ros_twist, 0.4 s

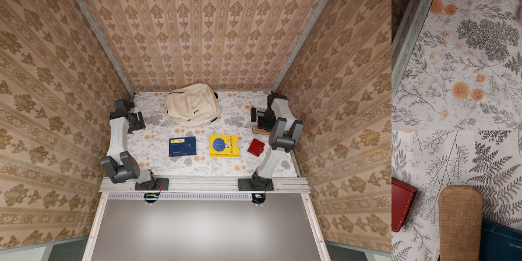R 353 -435 87, 0 0 -100, 99 -12 0, 74. L 280 390 167, 40 14 -90, 33 -94 0, 73. Camera -171 4 956, 50 4 -87, 1 -100 -4

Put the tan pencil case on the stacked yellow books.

right_twist: {linear: {x: -0.001, y: 0.000, z: 0.000}, angular: {x: 0.00, y: 0.01, z: 0.00}}
right_gripper: {position: 0.074}
left_twist: {linear: {x: 0.000, y: 0.000, z: 0.001}, angular: {x: 0.00, y: 0.00, z: 0.00}}
left_gripper: {position: 0.073}
